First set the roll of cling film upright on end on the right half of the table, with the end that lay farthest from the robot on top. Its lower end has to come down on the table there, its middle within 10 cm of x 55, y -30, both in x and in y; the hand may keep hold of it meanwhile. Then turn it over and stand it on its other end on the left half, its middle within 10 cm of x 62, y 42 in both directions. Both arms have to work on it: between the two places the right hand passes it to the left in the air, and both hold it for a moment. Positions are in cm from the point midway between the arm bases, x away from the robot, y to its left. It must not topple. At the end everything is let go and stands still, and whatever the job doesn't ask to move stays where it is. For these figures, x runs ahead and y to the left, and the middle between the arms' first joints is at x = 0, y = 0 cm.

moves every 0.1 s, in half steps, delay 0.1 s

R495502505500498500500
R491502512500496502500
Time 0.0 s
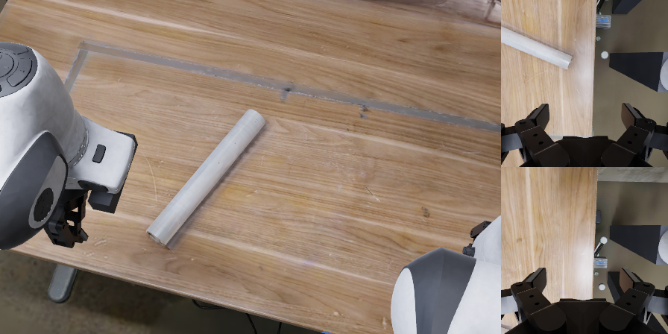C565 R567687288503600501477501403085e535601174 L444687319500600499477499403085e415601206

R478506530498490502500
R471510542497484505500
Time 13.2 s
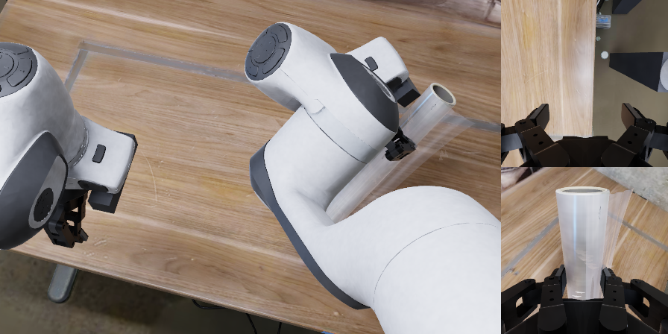C565 R558692350565575510531486406038e539598235 L444687319500600499477499403085e415601206

R585482468520516463490
R582492473518514463490
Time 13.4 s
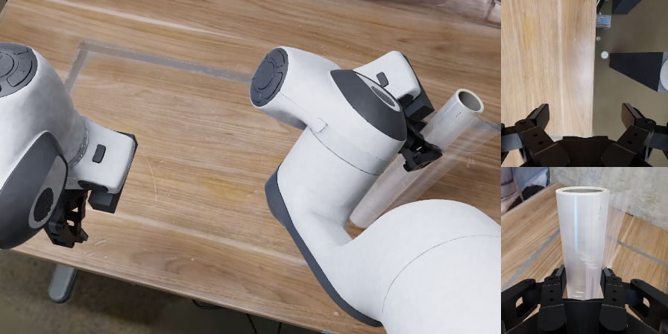C565 R567690346575565511523489403038e540597233 L444687319500600499477499403085e415601206

R582498473519514465490
R570508476516512470490
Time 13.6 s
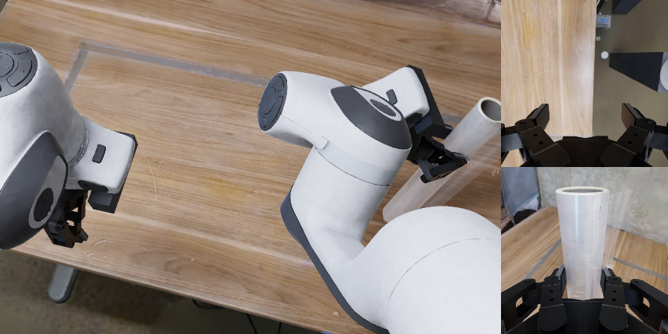C565 R576689343584554510517493402038e541597234 L444687319500600499477499403085e415601206

R563512481513510475490
R548514485510506481490
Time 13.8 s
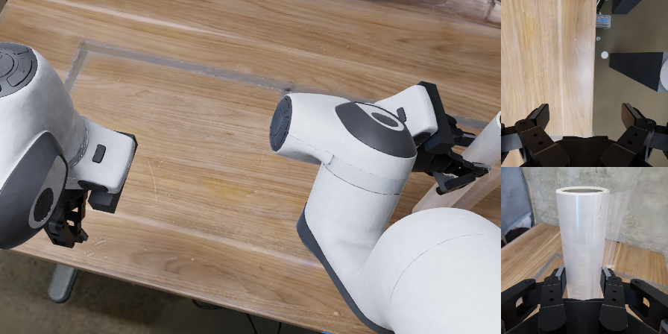C565 R583690340589544509511496401038e541598235 L444687319500600499477499403085e415601206

R539512489509504484490
R525508492506502490490
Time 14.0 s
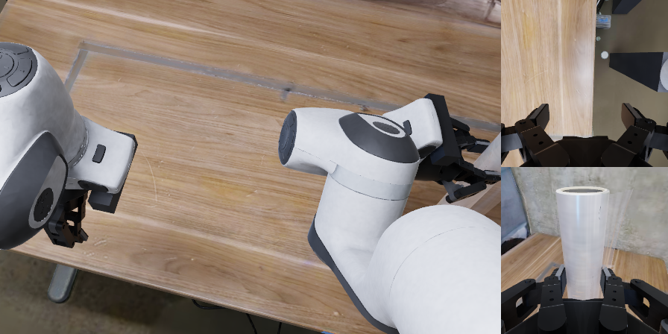C565 R588692339592538508509499400038e541598237 L444687319500600499477499403085e415601206

R516508496503502493490
R507504503
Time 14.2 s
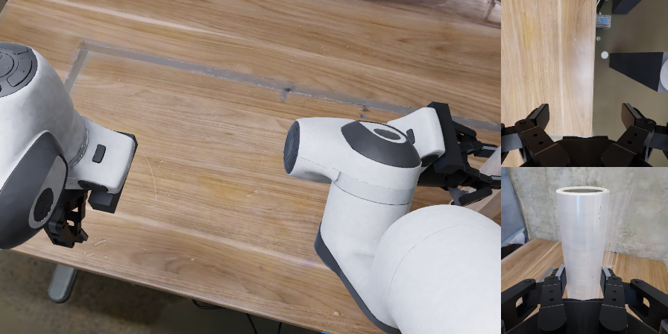C565 R590694338593536507508500400038e541599238 L444687319500600499477499403085e415601206

R505502503
hold
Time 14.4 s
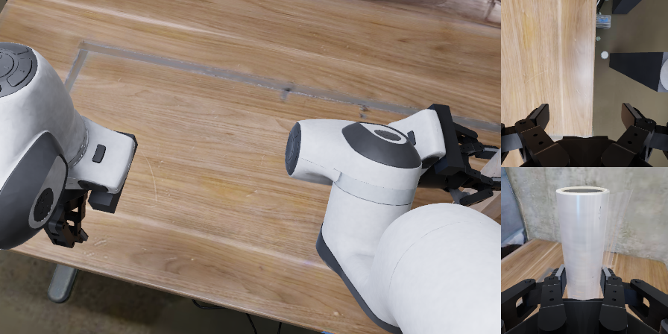C565 R591694337593535507508500400038e541599238 L444687319500600499477499403085e415601206

R501496504
R501496504
R500496502
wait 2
R500510502
R500524502
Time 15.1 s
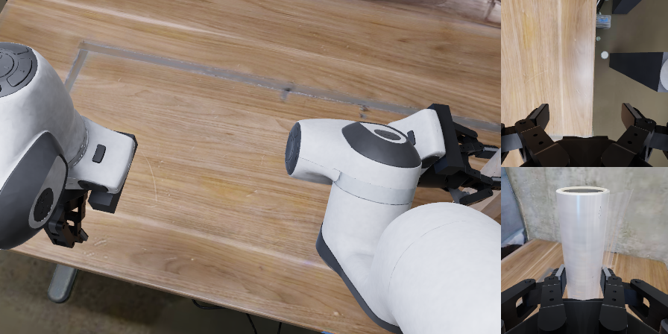C565 R591694338593535507508500400038e541599239 L444687319500600499477499403085e415601206

R500532502
R500528502502500500490
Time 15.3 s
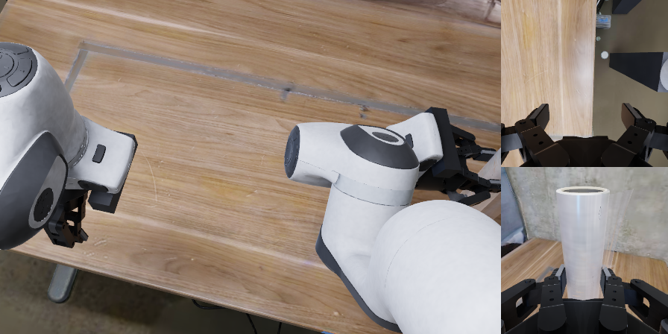C565 R591698338593535507508500400038e540600240 L444687319500600499477499403085e415601206

R500518502
R500516502
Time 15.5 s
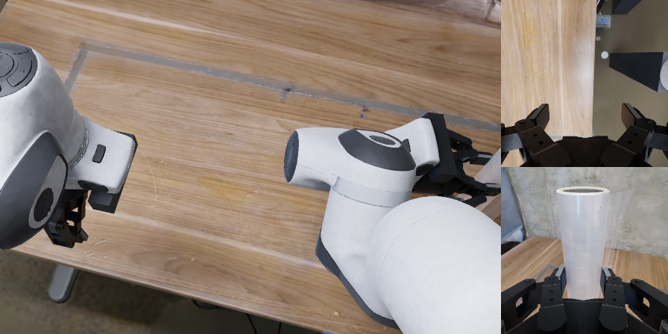C565 R591700337593535507507501400038e540601242 L444687319500600499477499403085e415601206

R500514502
R500510502
